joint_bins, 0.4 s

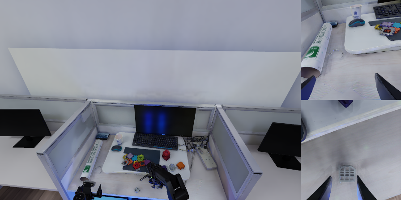R joints 31 109 72 -44 11 52, 336 -132 25, 19 -8 -98, -36 -93 1, 38. L joints -2 2 1 -11 -5 4, 240 303 118, 96 3 -27, 1 -100 -7, 87. Camera -268 -144 1121, 86 9 -50, 10 -99 0

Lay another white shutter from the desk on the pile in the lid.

129 133 122 139 130 133 60 128 128 128 128 128 128 255
